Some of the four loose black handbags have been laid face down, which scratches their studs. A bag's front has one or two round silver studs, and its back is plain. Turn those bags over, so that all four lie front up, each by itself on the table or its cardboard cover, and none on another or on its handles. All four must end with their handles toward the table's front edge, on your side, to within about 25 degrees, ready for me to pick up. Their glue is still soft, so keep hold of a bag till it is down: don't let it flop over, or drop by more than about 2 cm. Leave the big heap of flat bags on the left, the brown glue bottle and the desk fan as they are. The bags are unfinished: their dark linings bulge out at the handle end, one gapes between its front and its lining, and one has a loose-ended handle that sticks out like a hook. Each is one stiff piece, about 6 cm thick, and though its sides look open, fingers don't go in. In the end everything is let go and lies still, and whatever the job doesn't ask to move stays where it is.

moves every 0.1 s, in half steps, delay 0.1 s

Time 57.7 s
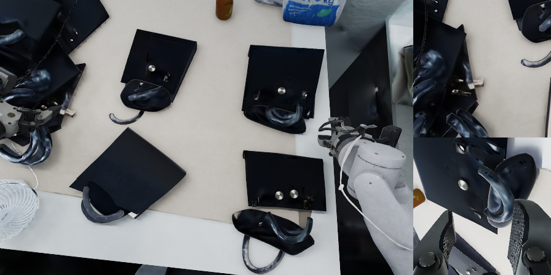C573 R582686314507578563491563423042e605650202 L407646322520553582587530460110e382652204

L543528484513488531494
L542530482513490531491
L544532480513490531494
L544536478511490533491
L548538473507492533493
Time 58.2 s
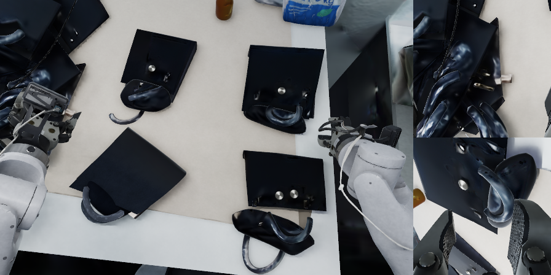C573 R582686314507578563491563423042e605650202 L415652318493543590577559478098e386655197

L549542467505492534489
L549542463505494534492
L550544457503498534488
L548546453501498532492
L535536465500500520495
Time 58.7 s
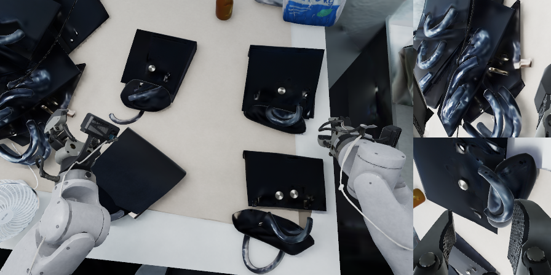C573 R582686314507578563491563423042e605650202 L425661310474531591555582488082e388657196

L532536461498504518490
L530534451498506522490e514506460
L535544442494508523494e520508452
L530544439494508521500
L528542439494512519500
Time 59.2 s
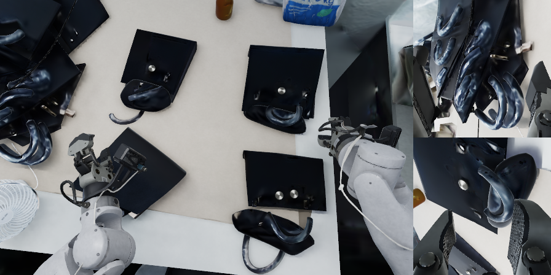C573 R582686314507578563491563423042e605650202 L432669298472526592537592486070e391658189

L528540437492514519500
L520526456495510513500e500488462
L518526454495512509500e496482456
L517530444493516511500
L522534434491520513500
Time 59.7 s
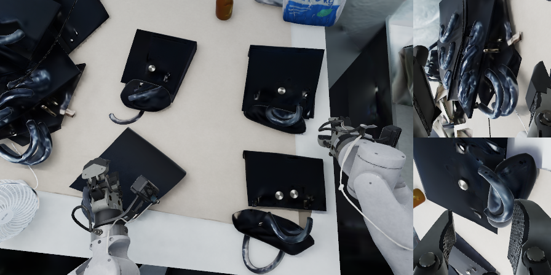C573 R582686314507578563491563423042e605650202 L438676285479526594523595479070e388654181

L516524454495514509500
L516524452495514509500
L519524442495520511500
L521534430493524511500
L514522455495516507500
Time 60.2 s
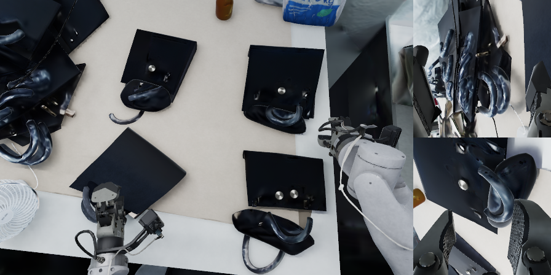C573 R582686314507578563491563423042e605650202 L442682272491529595511595472070e382645176

L510534459494514505500
L514544455498516504500
L513554447497518506500
L509540463497514506500e484490520
L507532469496512504500e486492523
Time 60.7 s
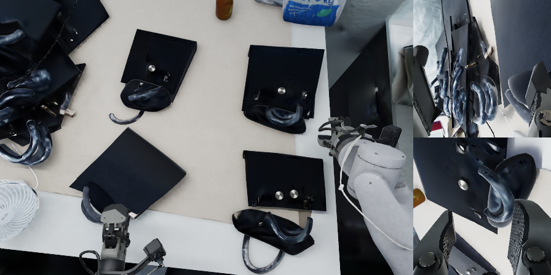C573 R582686314507578563491563423042e605650202 L446691261503531595503595469070e377639176

L508526475498510504500
L508526475498510504500
L506522479498508502500
L504518482498506502500
L504514484500506502500e494500517
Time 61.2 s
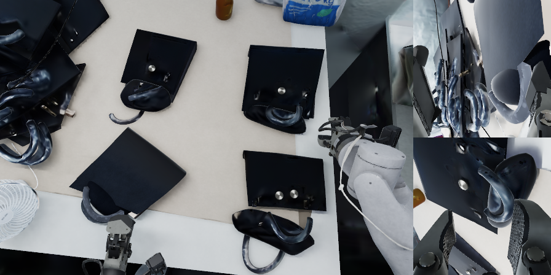C573 R582686314507578563491563423042e605650202 L447697255509532594497595468070e375638178

L503514486e492500521
L503512492500506500500
L503510492
L503510490500504502500
L503508492
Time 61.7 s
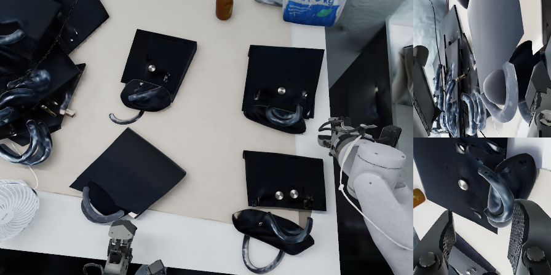C573 R582686314507578563491563423042e605650202 L448700252513533594496595468070e374638181

L502504496
Le497500510
Le497500510
hold
hold
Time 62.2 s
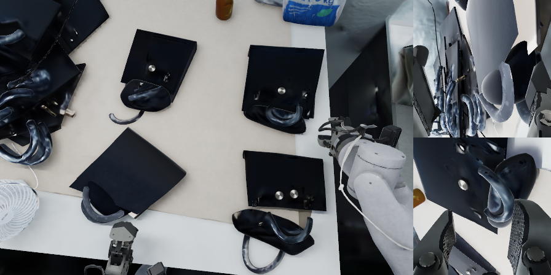C573 R582686314507578563491563423042e605650202 L448701251513533594495595468070e375639182

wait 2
L503528510494500501500
L504558520490500501500
L504558524492500501500
L503546532494500503500
L506540540494500503500
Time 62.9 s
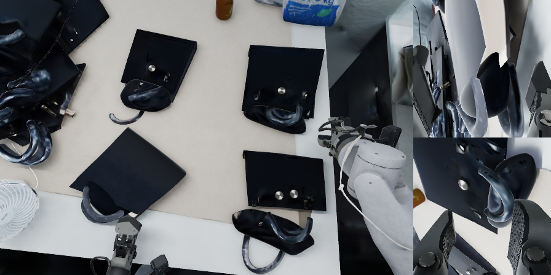C573 R582686314507578563491563423042e605650202 L449711254514539591494592462070e377642183

L507526548e511522527
L507514550e507518529
L508506545
L508502539
L505500534
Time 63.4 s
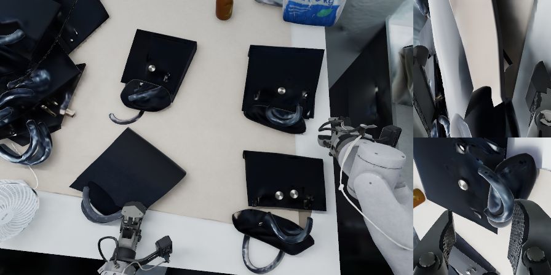C573 R582686314507578563491563423042e605650202 L450717265513541590494591460070e379647188

L504500520
L503500516
L503502516
L504500518
L503500516
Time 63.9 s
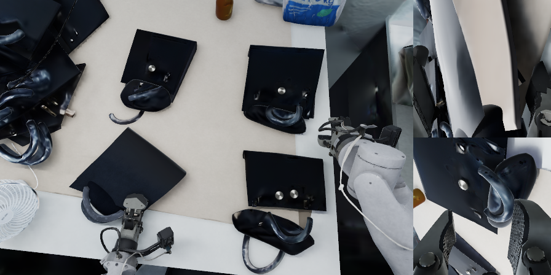C573 R582686314507578563491563423042e605650202 L451717270513540590494591460070e380649190

L503500516
L504500518
L503498516
L501498510
L501498506
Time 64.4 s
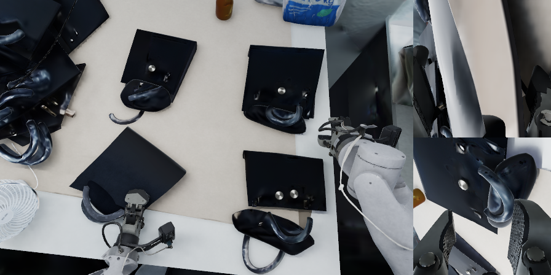C573 R582686314507578563491563423042e605650202 L451717272513541590494591460070e381650191

L500498504
L500498504
L500498504
L500498504
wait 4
L500498496498500500462
L499496494498500500462
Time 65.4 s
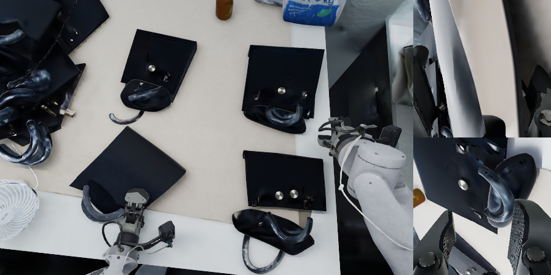C573 R582686314507578563491563423042e605650202 L451717273513540591494591460066e381650191

L497480494500500500460
L495470492502500500463
L498444502508500499460
L501426510510500499460
L503404512508500499460
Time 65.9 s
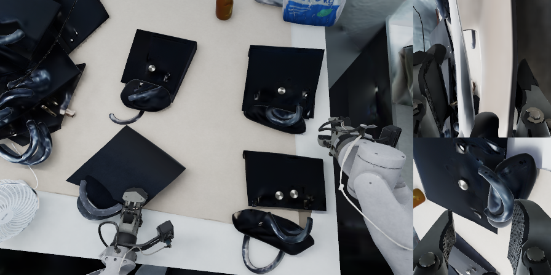C573 R582686314507578563491563423042e605650202 L451708274513537592494593464046e378647192

L503388510508500499460
L503428506506502497460
L500474502502502498460
L498500498498500500460
hold
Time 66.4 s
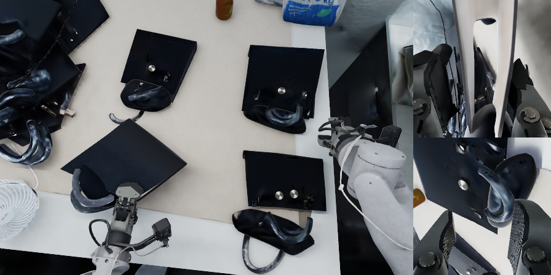C573 R582686314507578563491563423042e605650202 L452692276514533593495594467040e374642193

hold
hold
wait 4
L517490508497502492490
L532480519495504484490
L547468532494506476490
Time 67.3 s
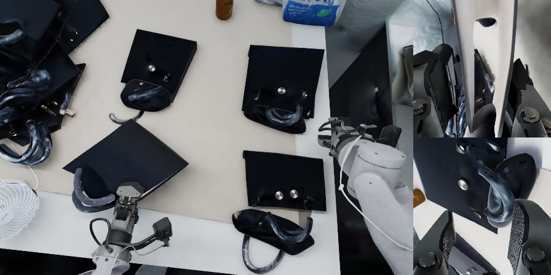C573 R582686314507578563491563423042e605650202 L453691276516535592498594465040e374642194

L556464537491506471490
L547466530492506477490
L547464530490506477490
L551464533485506473490
L543464530490504477490
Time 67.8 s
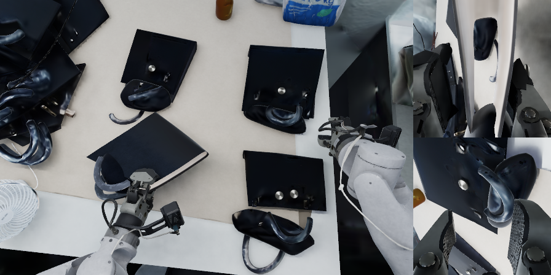C573 R582686314507578563491563423042e605650202 L465685283528540587515588455040e377646198

L543460532486502477490
L554458535477504472490
L556444543479502468490
L552444541477502470490
L546450536473500472490
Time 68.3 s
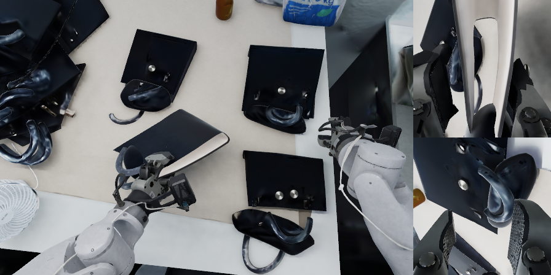C573 R582686314507578563491563423042e605650202 L477676291540549577533571438040e384653205

L540450536473498472490
L531458533473496474490
L527462530471494475490
L518470524471492475490
L512472521471492475490
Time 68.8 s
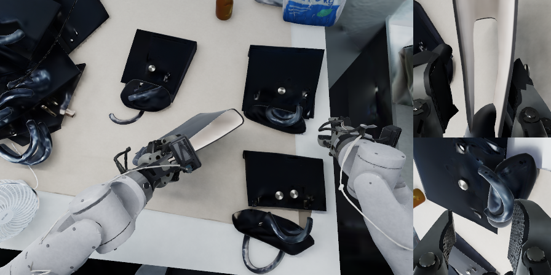C573 R582686314507578563491563423042e605650202 L485668298550558564548543424040e395660214

L502480516472488477490
L497484514472486477490
L493492509471486475490
L486496505473484474490
L478502500473482474490e491498487
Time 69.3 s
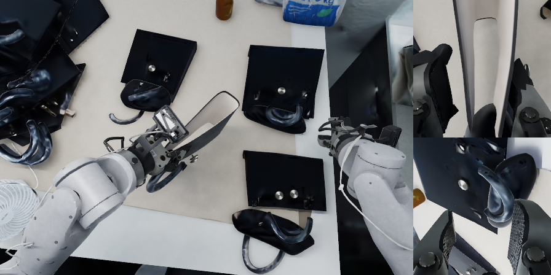C573 R582686314507578563491563423042e605650202 L484665300555563555563511423040e401663217

L476506496473482474490e482496482
L472510497478482476490
L471510495477480474490
L471512491477480472490
L471514491479480472490e492502453
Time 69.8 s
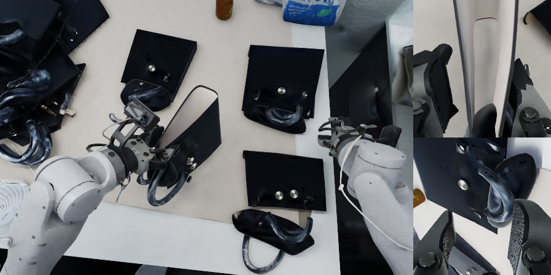C573 R582686314507578563491563423042e605650202 L477667299560562551575480436040e400664210

L473520489479478472490e493500448
L471524487479478474490
L475524486479480470490
L477524488481478470490
L479528488481478470490
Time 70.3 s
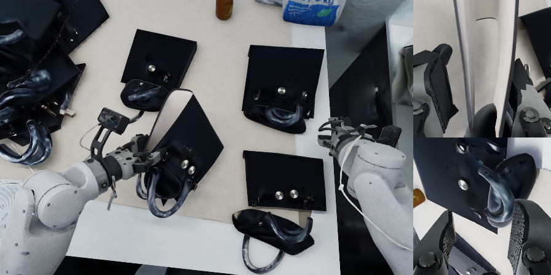C573 R582686314507578563491563423042e605650202 L470672297564556552576452458040e401665196

L481530486481478470490
L483530488481478470490
L485528487481478468490
L487528487481478468490
L487530487481478470490
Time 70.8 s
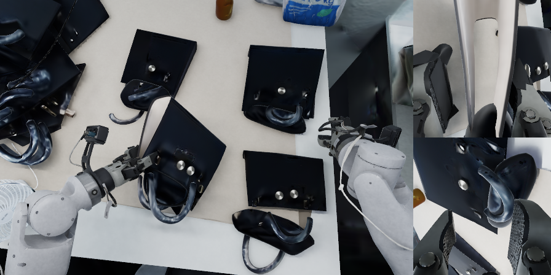C573 R582686314507578563491563423042e605650202 L464679294567548557567428482040e409666183

L491532489481480470490
L493532489481480468490
L495532488479478468490
L497532488479478468490
L499530490479480470490
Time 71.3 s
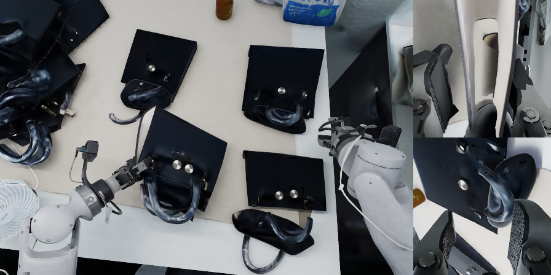C573 R582686314507578563491563423042e605650202 L461687291567541562547412507040e419666174

L497532490479480470490
L497546492484484477490
L497562490488488483490
L495566486495496490490
L491562485
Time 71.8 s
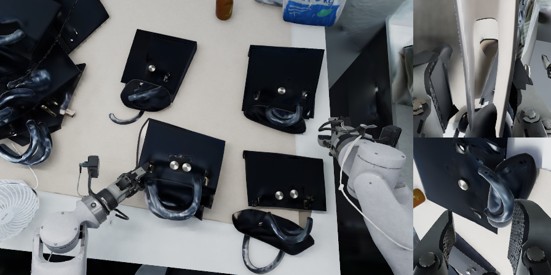C573 R582686314507578563491563423042e605650202 L460700288566538565529408525040e426666170

L489554487502500500490
L493538491
L495536490
L497538492
L497540492498502502490
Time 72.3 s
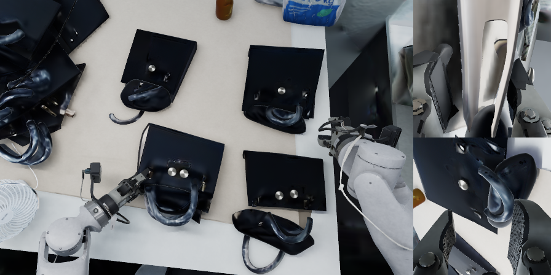C573 R582686314507578563491563423042e605650202 L458709287566536566528407523040e426666170

L499536492
L499530492
L501528494
L501526494
L501526494498500502490
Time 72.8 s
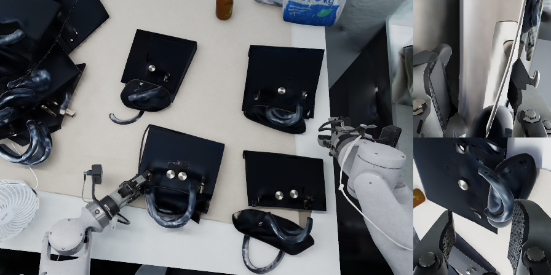C573 R582686314507578563491563423042e605650202 L457713286566536566529407522041e426666171

L503528494
L503528492
L503524492
L501520492
L501518494
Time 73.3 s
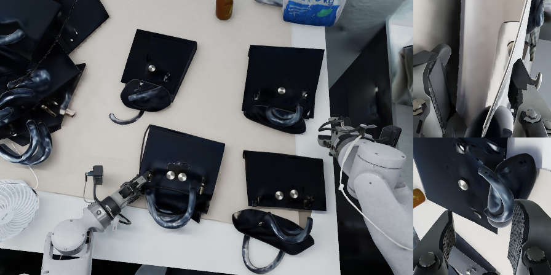C573 R582686314507578563491563423042e605650202 L457716286566535566529407521041e426666172

L501516494
L501516494
L501516494
L501516494
L501516492
L501514492
L501514492
L501516492
L501516492
L501516492
L503510494496502502521
L503506494496502502521
L506500495498500500532
L508488501500500498518
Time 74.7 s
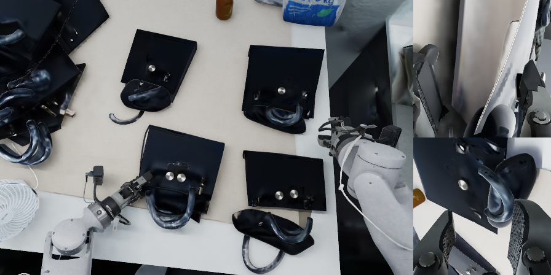C573 R582686314507578563491563423042e605650202 L457717286566538565531408522061e425666172

L493494485500500498509
L477496470
L464504461
L464502461
L466496461
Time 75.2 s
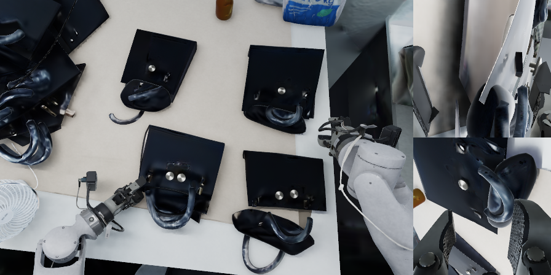C573 R582686314507578563491563423042e605650202 L452716281566537565531407522074e424664168

L466488463
L471456469
L475428474
L482408484
L485404489
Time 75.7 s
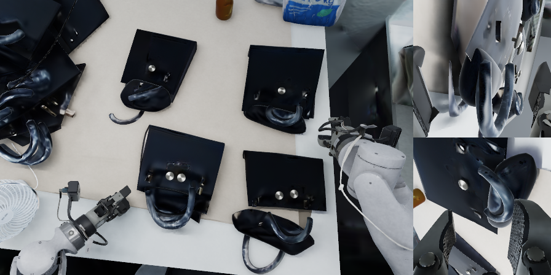C573 R582686314507578563491563423042e605650202 L444705273566538565531407522074e421659160

L495402511
L505406530
L508440523
L505476510
hold
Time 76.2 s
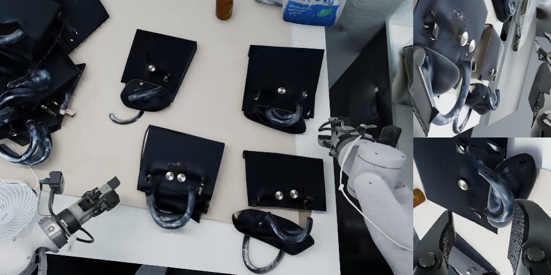C573 R582686314507578563491563423042e605650202 L443686276566538565531408522075e418658159

hold
hold
hold
hold
hold
hold
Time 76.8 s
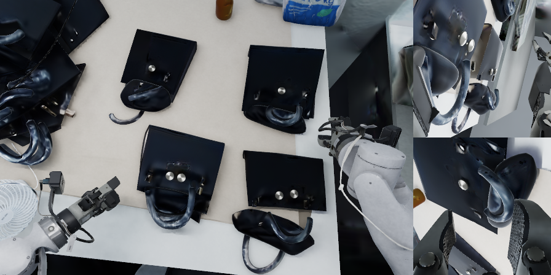C573 R582686314507578563491563423042e605650202 L444686276566537565530407522075e418658159

hold
hold
hold
hold
hold
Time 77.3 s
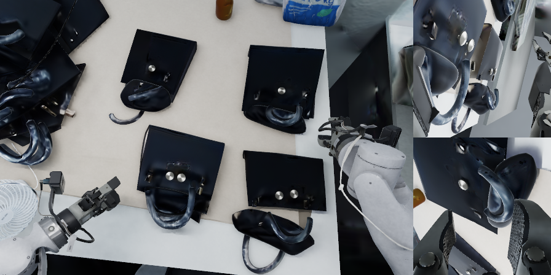C573 R582686314507578563491563423042e605650202 L444686276566537565530407522075e418658159

done
